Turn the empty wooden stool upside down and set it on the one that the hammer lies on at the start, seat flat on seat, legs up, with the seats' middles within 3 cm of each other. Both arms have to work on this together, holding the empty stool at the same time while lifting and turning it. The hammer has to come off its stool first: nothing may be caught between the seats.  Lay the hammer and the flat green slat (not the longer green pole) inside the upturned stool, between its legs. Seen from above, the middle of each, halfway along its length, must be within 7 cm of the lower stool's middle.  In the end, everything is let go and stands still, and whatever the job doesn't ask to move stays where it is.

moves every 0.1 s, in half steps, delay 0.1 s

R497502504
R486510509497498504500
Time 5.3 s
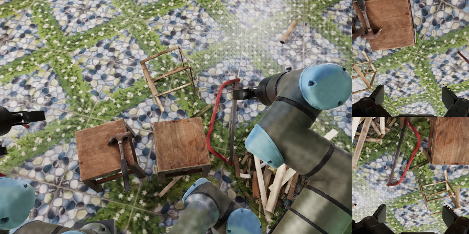C566 R561653333496588548401501489088 L397655315496589546401501489088

R470522518493498507500
R451534529490496510500
R431544537486496509500
R412554541483494511500
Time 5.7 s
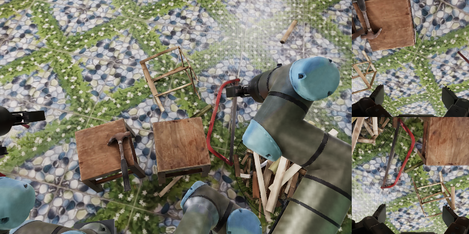C566 R555657336491590543401496488088 L397655315496589546401501489088

R390568541480494510500
R372578537478492510500
R349590529474492507500
R333598517473492505500
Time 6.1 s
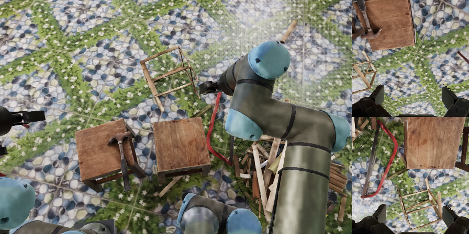C566 R531672344483594529402487484088 L397655315496589546401501489088

R318604500474494499500
R310608480476494495500
R306612459477494491500
R308618439480492490500
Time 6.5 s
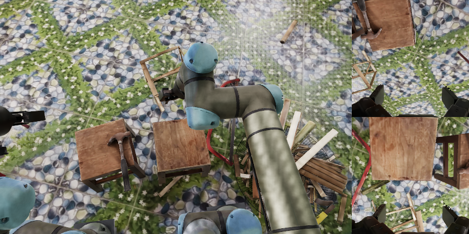C566 R497692342484598513403486482088 L397655315496589546401501489088

R318616420482492488500
R333610407486492487500
R350606396489494485500
R372598395493494484500
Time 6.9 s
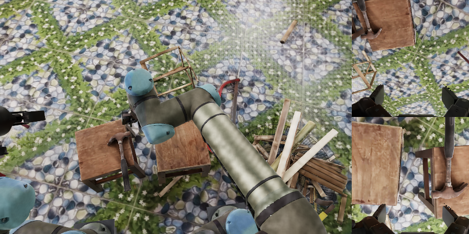C566 R465712326492600502403492479088 L397655315496589546401501489088

R396586399497496487500
R420570412498496489500
R443552431498498491500
R466532456499498494500
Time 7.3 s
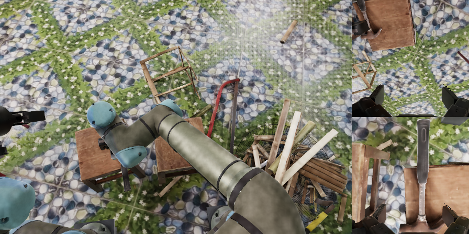C566 R450725310498600500403498477088 L397655315496589546401501489088

R485514483
R496504497
hold
hold
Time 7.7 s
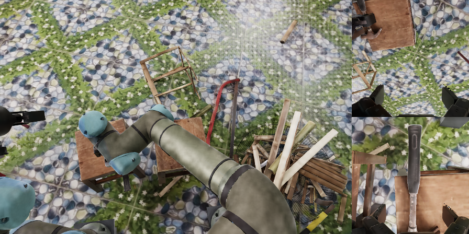C566 R447727307500600500403500476088 L397655315496589546401501489088

hold
R500510500500500500464
R500518500500500500464
R500524500500500500465
R500522500500500500479
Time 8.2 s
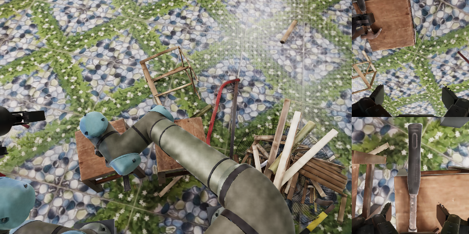C566 R447729307500600500403500476065 L397655315496589546401501489088

R500516500500500500495
R500514500
R500514500
R500514500
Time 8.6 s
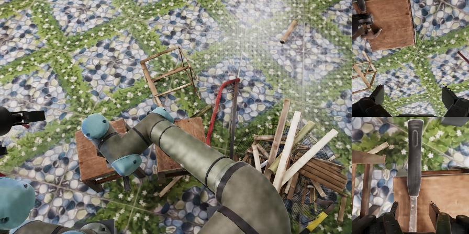C566 R447732307500600500403500476052 L397655315496589546401501489088

R500514500
R500512500
R500512500
R500510500
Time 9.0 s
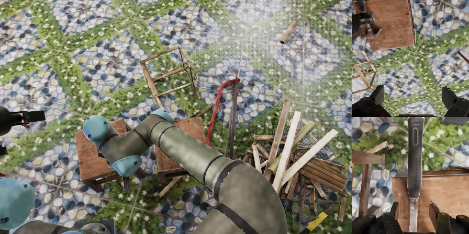C566 R447735307500600500403500476052 L397655315496589546401501489088

R500508500
R500506500
R500506500
R500508500
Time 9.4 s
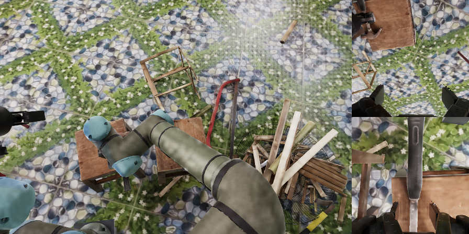C566 R447736307500600500403500476052 L397655315496589546401501489088

R500506500
R500506500
R500504500
R500506500
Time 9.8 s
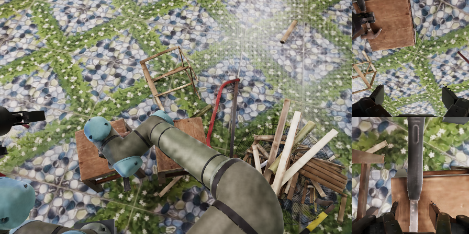C566 R447737307500600500403500476052 L397655315496589546401501489088

R500506500
R500506500
R500504500
R500504500
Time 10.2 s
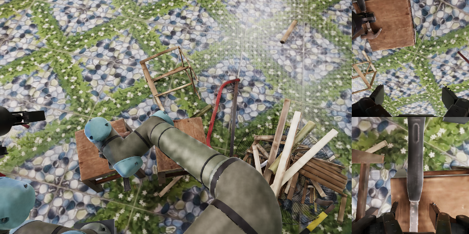C566 R447738307500600500403500476052 L397655315496589546401501489088

R500506500
R500506500
R500504500
hold
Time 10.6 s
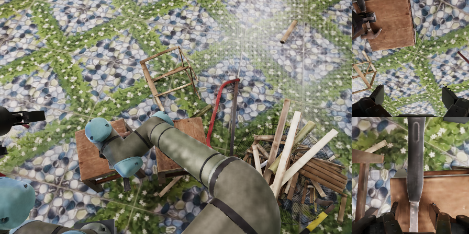C566 R447739307500600500403500476052 L397655315496589546401501489088

hold
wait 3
R500502500500500500460
R500502500500500500460
R500500500500500500460
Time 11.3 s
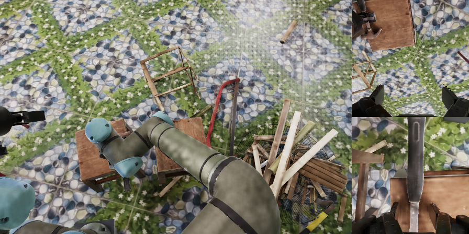C566 R447739307500600500403500476044 L397655315496589546401501489088

R500500500500500500470
R502494498498500500485
R500500500500500500492
R500500500500500500492
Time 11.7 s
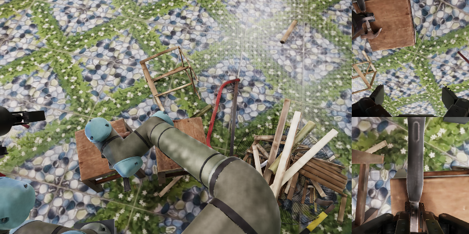C566 R447739306500600500403500476014 L397655315496589546401501489088

R498500500500500500492
R498498500
hold
hold
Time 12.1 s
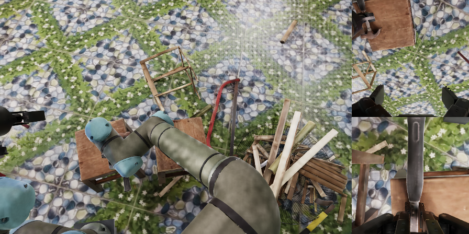C566 R447739306501600500403500476014 L397655315496589546401501489088

hold
R498486502
R500474500
R500468500
R500468502
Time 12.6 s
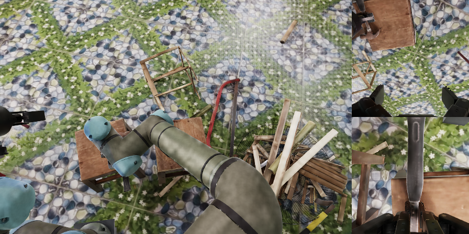C566 R447737306501600499403501476014 L397655315496589546401501489088

R498468502
R498468502
R500478502
R500490502
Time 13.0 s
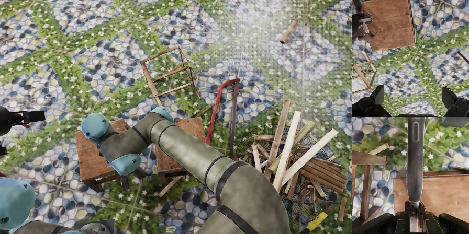C566 R447732306501600499403500476014 L397655315496589546401501489088

R500496500
hold
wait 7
R502500519
R514498572502504500490
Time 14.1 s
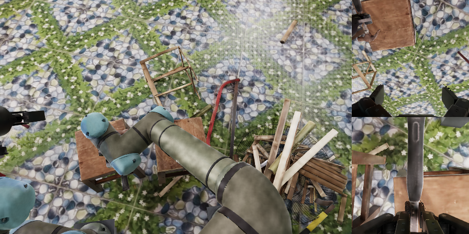C566 R447731307500600500403500476014 L397655315496589546401501489088

R535498650502510502490
R567500722502514502490
R608502771502516502490
R583504682502510500490
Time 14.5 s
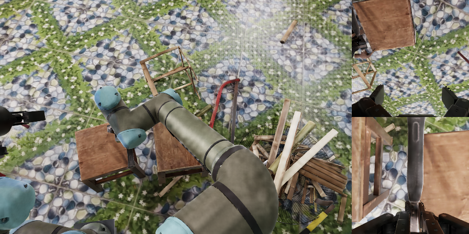C566 R455730336499600501402499482014 L397655315496589546401501489088

R616506691502512500490
R663512715502514500490
R649508693504514501490
R664514666502512500490
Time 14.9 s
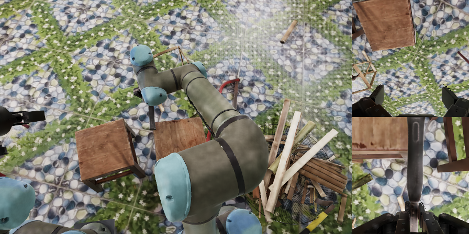C566 R480731375498600503400499491014 L397655315496589546401501489088

R690514661502514500490
R671512643502512500490
R651516600502510500490
R637514581502506500490
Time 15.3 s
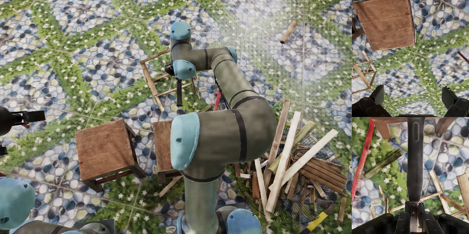C566 R509733401498600505400498498014 L397655315496589546401501489088

R645512582502508500490
R561508533
R515504507
hold
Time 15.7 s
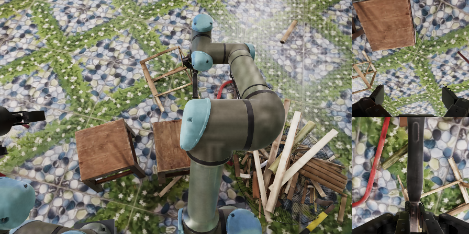C566 R528735411498600506400498502014 L397655315496589546401501489088

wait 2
R524516511500502500490
R594554538498506498490
R693610564496514497490
R784662570495520497490
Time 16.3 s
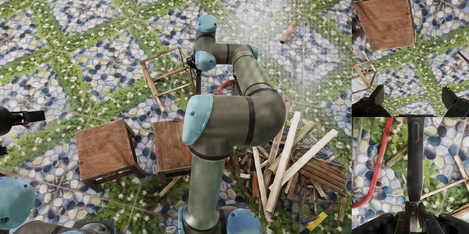C566 R538741415499600505400499504014 L397655315496589546401501489088

R702616541496514499490
R727632519496516499490
R758654495496518499490
R732636492498516500490
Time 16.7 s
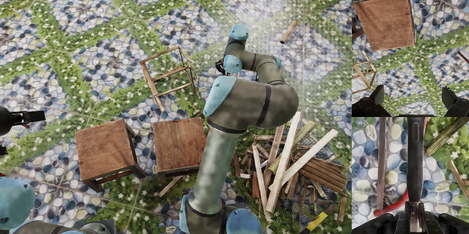C566 R581766423500600502401500514014 L397655315496589546401501489088

R696622468498514500490
R673612460498512502490
R679614455496514501490
R578552477
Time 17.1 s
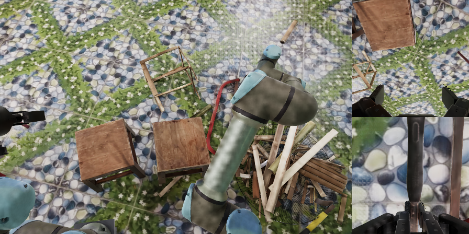C566 R620791417500600500403500524014 L397655315496589546401501489088

R518512493
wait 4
R502510500
R502520500
R502522500
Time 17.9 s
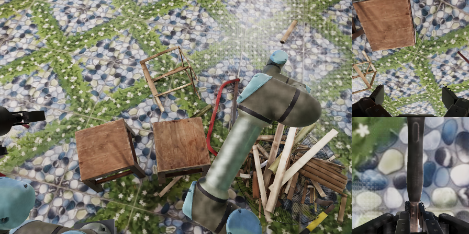C566 R626795415500600500403500526014 L397655315496589546401501489088

R502516500
R502512500
R502514500
R502512500
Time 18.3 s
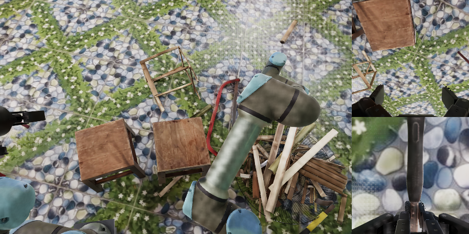C566 R626798415500600500403500526014 L397655315496589546401501489088

R502510500
R500508500
R500506500
R500506500
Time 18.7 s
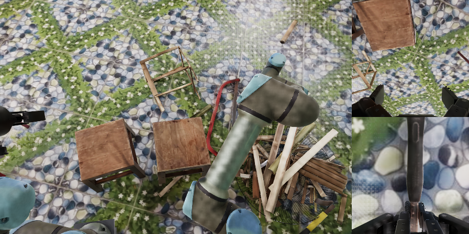C566 R626800415500600500403500526014 L397655315496589546401501489088

R500504500500500500529
R500504500500500500529
R500502500500500500529
R500502500500500500520
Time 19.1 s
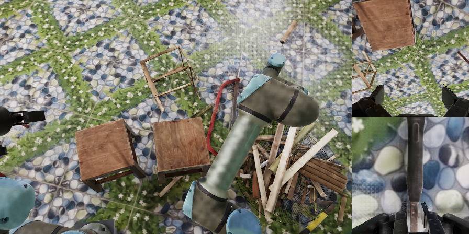C566 R626800415500600500403500526036 L397655315496589546401501489088

R500502500500500500507
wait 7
R500488500
R500476500
R500468500
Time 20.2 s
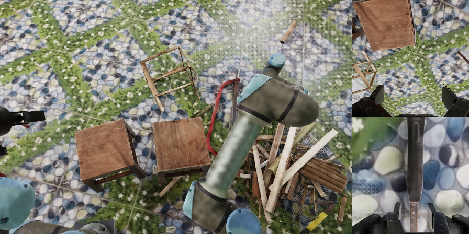C566 R626800415500600500403500526043 L397655315496589546401501489088

R500466500
R500466500
R500468500
R500480500
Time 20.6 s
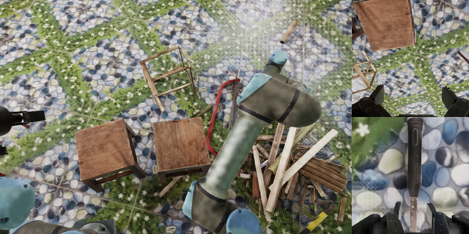C566 R626794416500600500403500526043 L397655315496589546401501489088

R500490498
R500496500
R500496500
R500496500
R500496500
R500496500
R500496500
R500496500
hold
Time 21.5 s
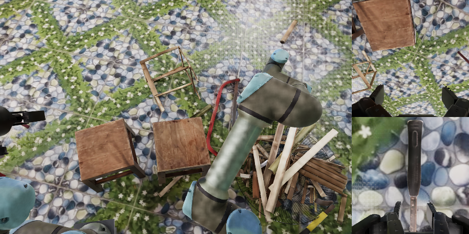C566 R626793415500600500403500526043 L397655315496589546401501489088

hold
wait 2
R486498487497502505500
R448492455491508525500
R399478416482516547500
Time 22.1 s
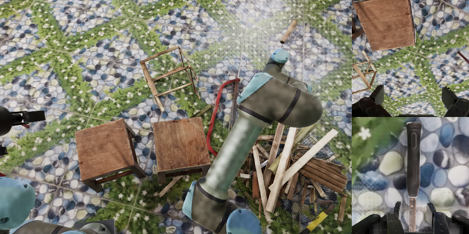C566 R623792413495600498404496527043 L397655315496589546401501489088

R361456390477526563500
R350438386474530566500
R367430402476530558500
R411446435484522540500
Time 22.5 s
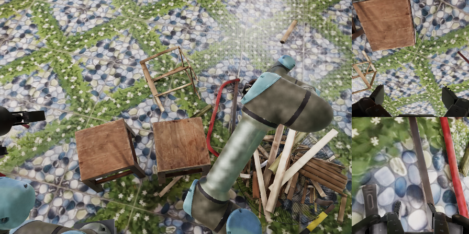C566 R600784395460591488416468543043 L397655315496589546401501489088

R459472471493512517500
R491494494
hold
hold
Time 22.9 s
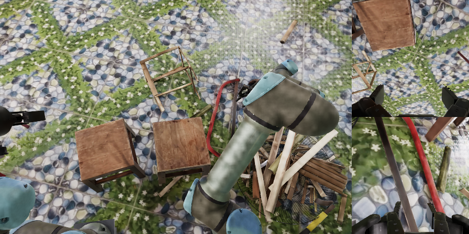C566 R592779389448584487424461551043 L397655315496589546401501489088

hold
R486502489495502505500
R448500455484510519500
R396494410466522538500
R354478374448534555500
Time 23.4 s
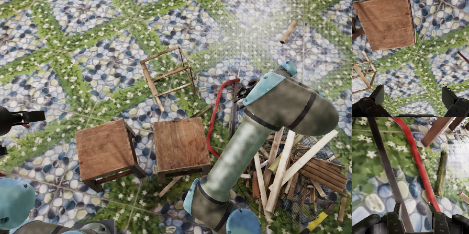C566 R586779384441579484429459557043 L397655315496589546401501489088

R334452362434542562500
R332428370426546565500
R347412387425544560500
R372410415428540553500
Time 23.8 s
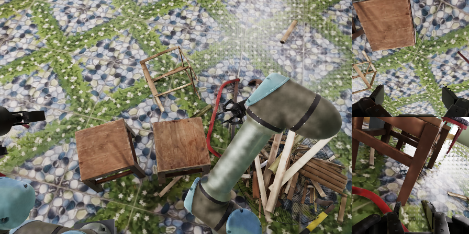C566 R553768358409536478467472590043 L397655315496589546401501489088

R406424440441532541500
R443448468460522525500
R476476487483510511500
R495494497
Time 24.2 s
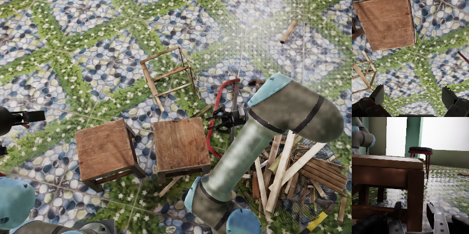C566 R541757350402513486485494599043 L397655315496589546401501489088

hold
hold
hold
L508508500498504502500
L533530499493512503500
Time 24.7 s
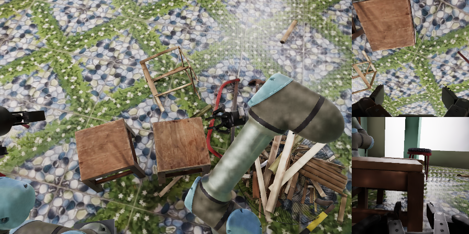C566 R541757350402512486486494599043 L398655315496589546401501489088

L567564493486524507500
L597594485479536512500
L616614472474544519500
L622626460473552523500
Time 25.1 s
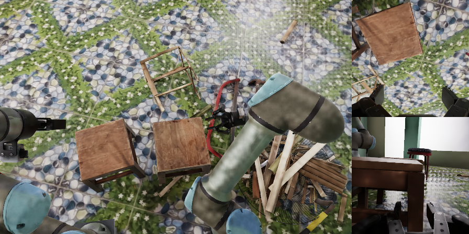C566 R541757350402512486486494599043 L410667313498593537400495506088

L619632447474556527500
L605630436478558530500
L589620432481556533500
L570606435485552532500
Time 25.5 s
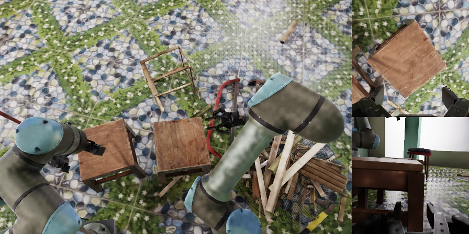C566 R541757350402512486486494599043 L433693302490597523413480546088

L552586445488546528500
L533564458491536523500
L518540473495524513500
L506518489499510506500
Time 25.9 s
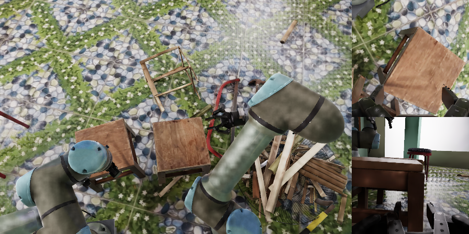C566 R541757350402512486486494599043 L441705294481596520429473565088

L500506498
hold
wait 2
L504508499499502504500
L515524497497512514500
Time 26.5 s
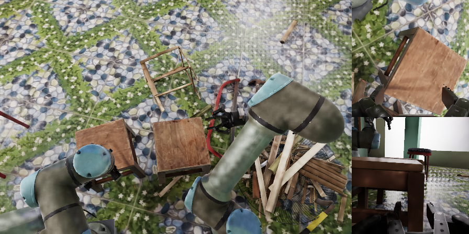C566 R541757350402512486486494599043 L441707293481596521432472567088

L532548492494526527500
L547572489492542541500
L555590481491552553500
L556598475493562564500
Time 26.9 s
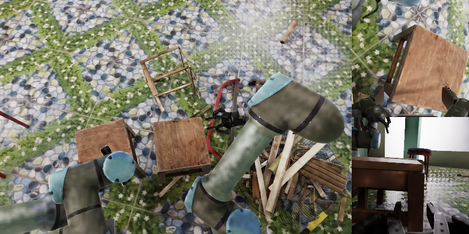C566 R541757350402512486486494599043 L447716291467592522451463579088

L553600470498570571500
L547594469501576576500
L541582470506580579500
L536568475511580578500
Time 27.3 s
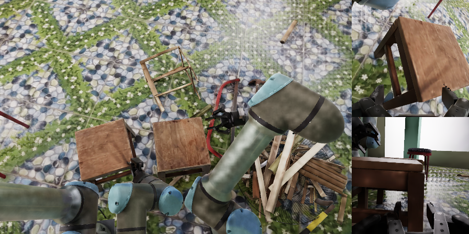C566 R541757350402512486486494599043 L457734286443571542509455589088

L533552480515576575500
L531536486517570567500
L531522490519564559500
L528512493519554549500
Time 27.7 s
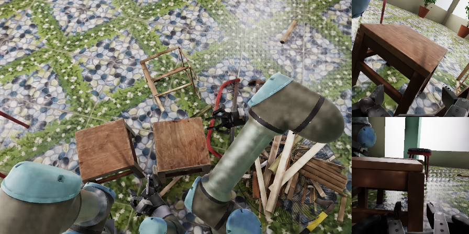C566 R541757350402512486486494599043 L463743283446538575567466566088

L524506495517540538500
L515502497509524524500
L506500499504510511500
hold
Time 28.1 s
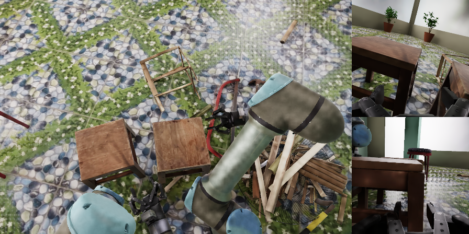C566 R541757350402512486486494599043 L467745282459521589586478545088

hold
hold
hold
L515504499501502504500
L552516496502508519500
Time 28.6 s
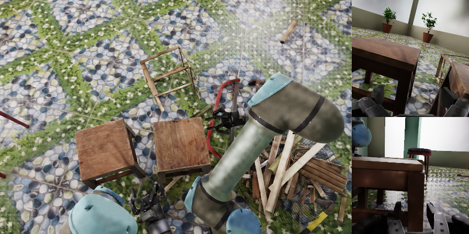C566 R541757350402512486486494599043 L467745282459520589587478545088

L595536497503514535500
L618560501505518546500
L609572508505516546500
L576560509503512533500
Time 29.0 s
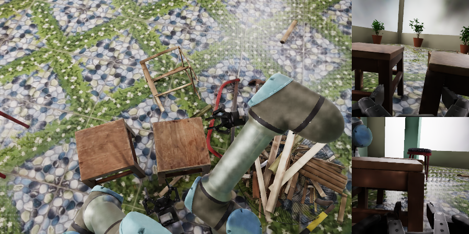C566 R541757350402512486486494599043 L484752282464509593593497537088

L534530505501506516500
L508508502
hold
hold
